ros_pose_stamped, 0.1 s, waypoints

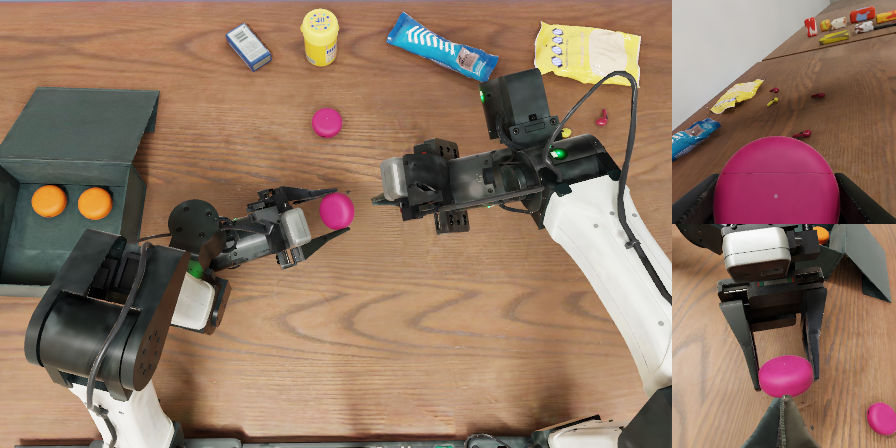R 298 -30 222, 4 83 -56, 96 12 26, 0. L 314 27 138, 32 -95 -2, -91 -30 -28, 49. Camera 31 31 906, 33 -1 -94, -1 -100 1
right_pose: {position: {x: 0.2984, y: -0.0301, z: 0.2219}, orientation: {x: -0.538, y: -0.702, z: -0.386, w: 0.264}}
right_gripper: {position: 0.0000}
left_pose: {position: {x: 0.3139, y: 0.0271, z: 0.1377}, orientation: {x: 0.518, y: -0.494, z: 0.619, w: 0.323}}
left_gripper: {position: 0.0490}

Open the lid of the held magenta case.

right_pose: {position: {x: 0.2958, y: 0.0054, z: 0.2199}, orientation: {x: -0.553, y: -0.747, z: -0.323, w: 0.178}}
left_pose: {position: {x: 0.2974, y: 0.0219, z: 0.1364}, orientation: {x: 0.512, y: -0.501, z: 0.592, w: 0.370}}
left_gripper: {position: 0.0378}
